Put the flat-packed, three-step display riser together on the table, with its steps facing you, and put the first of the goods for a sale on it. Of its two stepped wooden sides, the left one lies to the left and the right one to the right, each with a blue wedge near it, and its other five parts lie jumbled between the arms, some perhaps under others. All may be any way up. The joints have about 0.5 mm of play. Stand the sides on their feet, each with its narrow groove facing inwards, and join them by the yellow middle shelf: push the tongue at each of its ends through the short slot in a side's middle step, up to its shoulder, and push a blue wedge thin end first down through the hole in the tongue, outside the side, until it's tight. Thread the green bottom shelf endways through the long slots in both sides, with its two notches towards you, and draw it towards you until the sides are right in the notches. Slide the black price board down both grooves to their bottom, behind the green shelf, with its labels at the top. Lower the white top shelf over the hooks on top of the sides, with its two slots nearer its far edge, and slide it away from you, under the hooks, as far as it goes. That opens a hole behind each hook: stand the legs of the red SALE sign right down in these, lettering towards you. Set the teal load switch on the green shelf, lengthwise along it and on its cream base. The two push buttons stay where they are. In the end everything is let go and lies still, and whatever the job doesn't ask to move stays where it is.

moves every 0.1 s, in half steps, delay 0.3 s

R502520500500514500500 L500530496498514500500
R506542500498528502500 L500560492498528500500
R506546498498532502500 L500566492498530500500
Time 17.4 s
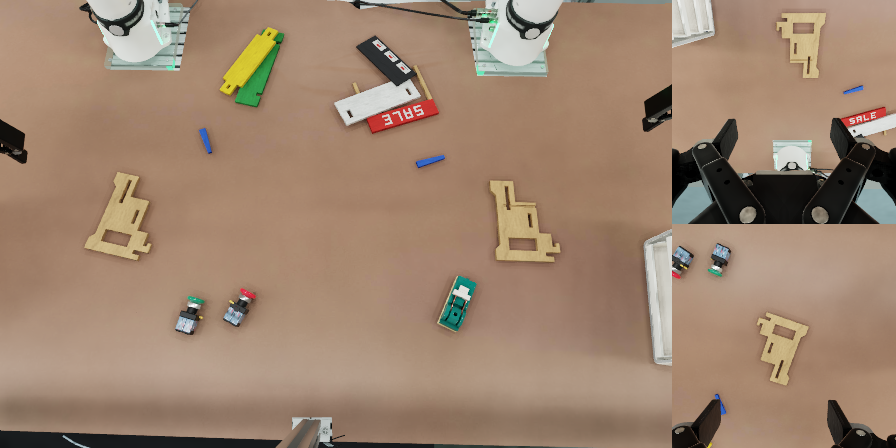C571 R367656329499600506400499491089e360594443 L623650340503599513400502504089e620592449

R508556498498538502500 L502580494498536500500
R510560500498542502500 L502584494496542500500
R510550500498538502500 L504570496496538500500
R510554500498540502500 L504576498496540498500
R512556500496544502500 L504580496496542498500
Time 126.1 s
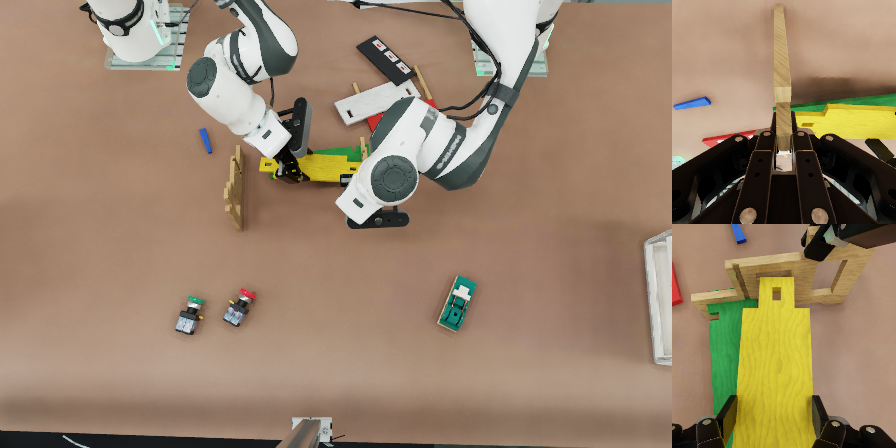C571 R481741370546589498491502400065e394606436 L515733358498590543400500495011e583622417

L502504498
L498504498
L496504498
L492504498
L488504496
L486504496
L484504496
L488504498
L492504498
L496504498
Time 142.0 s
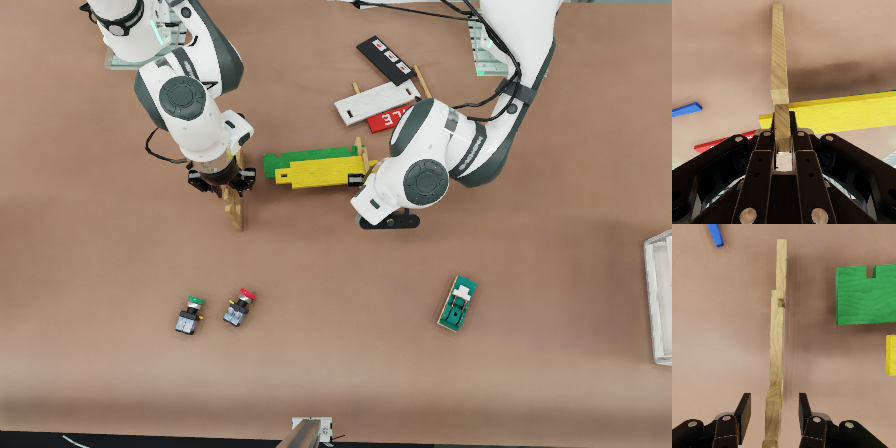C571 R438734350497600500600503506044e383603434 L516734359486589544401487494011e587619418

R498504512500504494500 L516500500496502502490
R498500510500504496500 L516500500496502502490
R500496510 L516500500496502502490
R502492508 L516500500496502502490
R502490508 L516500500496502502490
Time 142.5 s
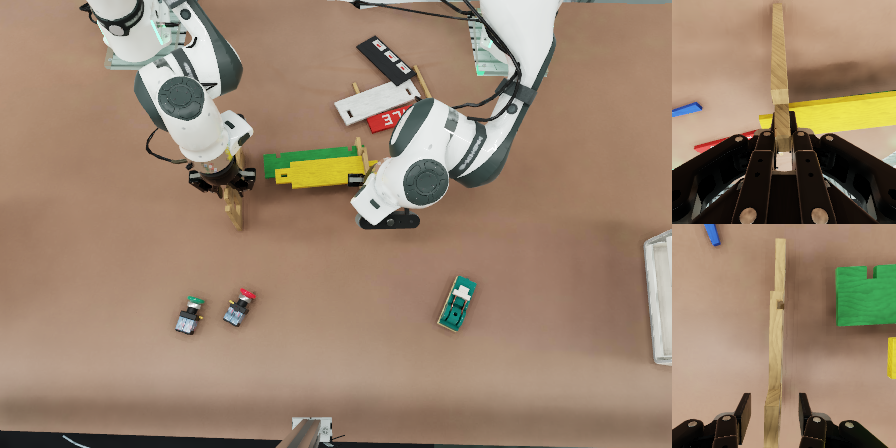C571 R438736351498600500600502505044e383603434 L516734359486589544401487494011e587619418

R500490506 L516500500496502502490
R498492504 L516500500496502502490
R498496502 L516500500496502502490
L516500500496502502490
L516500500496502502490
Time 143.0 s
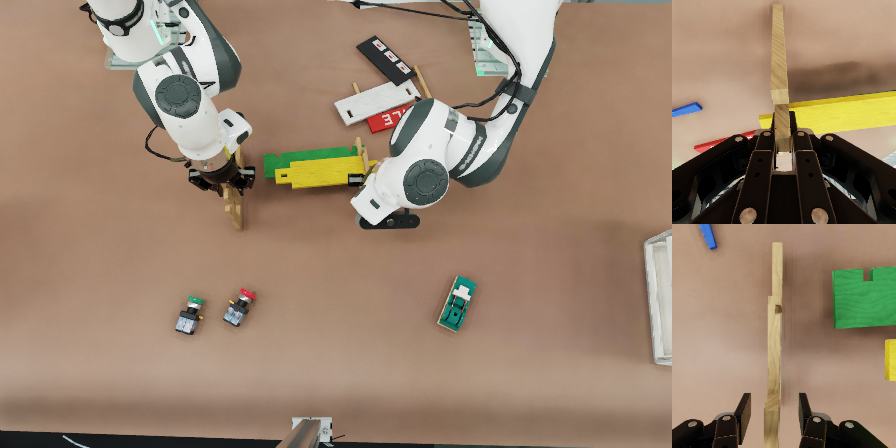C571 R438735352500600500600500504044e382602434 L516734359486589544401487494011e587619418

L516500500496502502490
R500502500500502500460 L516500500496502502490
R500502500500502500460 L516500500496502502490
R500502500500502500460 L516500500496502502490
R500502498500500500476 L516500500496502502490
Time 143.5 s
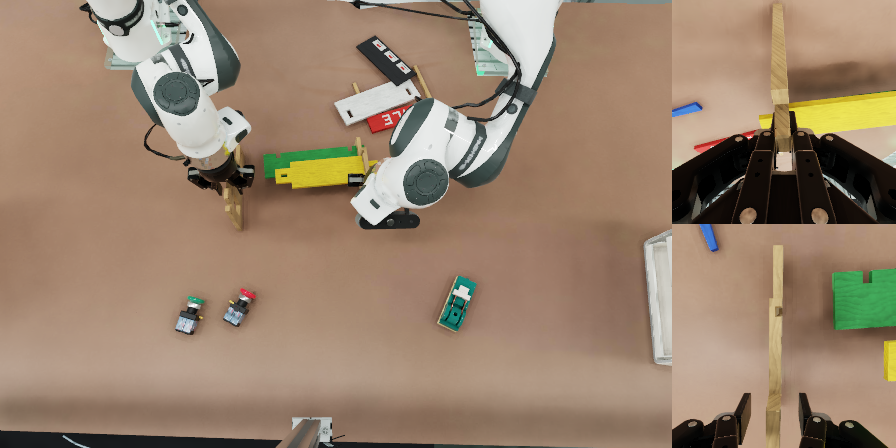C571 R438735352500600500600500504043e382602435 L516734359486589544401487494011e587619418

R500502498500500500489 L516500500496502502490
R500502498500500500489 L516500500496502502490
R500502498500500500489 L516500500496502502490
L516500500496502502490
L516500500496502502490
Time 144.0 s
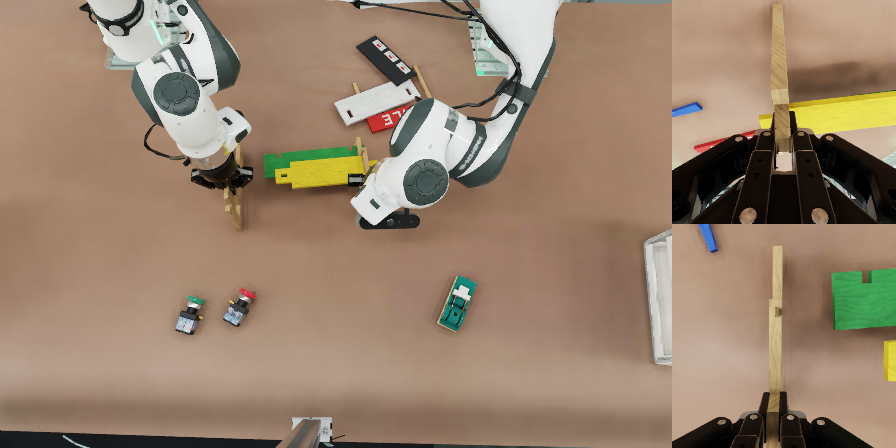C571 R438735352500600500600500504011e382602435 L516734359486589544401487494011e587619418

L516500500496502502490
L516500500496502502490
L516500500496502502490
L516500500496502502490
L516500500496502502490
L516500500496502502490
L516500500496502502490
L516500500496502502490
L516500500496502502490
L516500500496502502490
R506498498 L516500500496502502490
R512494496500498500490 L516500500496502502490
R534494494500492502490 L516500500496502502490
R554494489500488502490 L516500500496502502490
R552494488500488502490 L516500500496502502490
R554496485502488504490 L516500500496502502490
R550498484502488504490 L516500500496502502490
R548498482502488504490 L516500500496502502490
R538496484500488504490 L516500500496502502490
R534496486500488504490 L516500500496502502490
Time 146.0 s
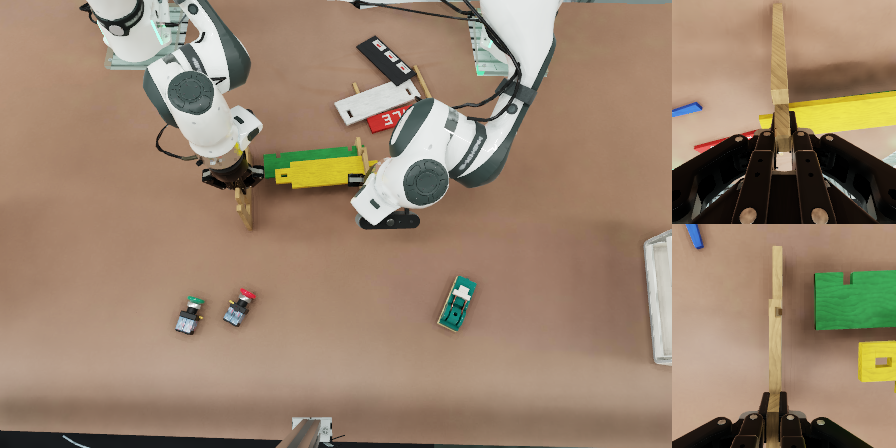C571 R444734352500600500600500507011e384603434 L516734359486589544401487494011e587619418

R530496486500488504490e504516478 L516500500496502502490
R528494486500488504490e502516476 L516500500496502502490
R522494486500488504490 L516500500496502502490
R518494482500490506490 L516500500496502502490
R516496480498490506490 L516500500496502502490
